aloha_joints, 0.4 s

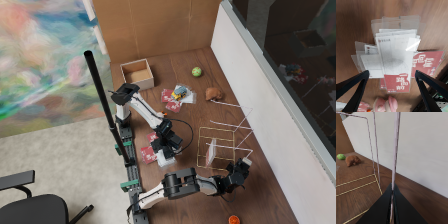R joints -4 126 72 42 -41 -7, 568 -175 149, 78 61 -16, 62 -79 -1, 3. L joints -50 101 64 -53 0 33, 201 21 61, 1 0 -100, -99 -15 -1, 91. Camera 101 -458 1240, 13 51 -85, 97 -24 0
[-0.869, 1.762, 1.125, -0.931, 0.007, 0.583, 1.00, -0.066, 2.206, 1.253, 0.736, -0.723, -0.122, 0.03]

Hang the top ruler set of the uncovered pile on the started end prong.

[-0.885, 1.794, 1.113, -0.912, 0.022, 0.578, 1.00, -0.066, 2.206, 1.253, 0.736, -0.723, -0.122, 0.00]
